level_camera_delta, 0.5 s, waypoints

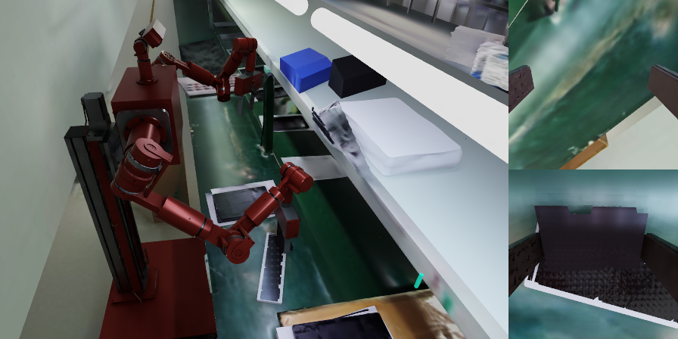R 101 906 881, 0 100 0, 22 0 -98, 78. L -41 713 1544, -12 99 -5, -53 -10 -84, 94. Camera 925, 0 56 83, 100 0 0

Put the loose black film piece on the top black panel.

R500490500500501499493 L500500500
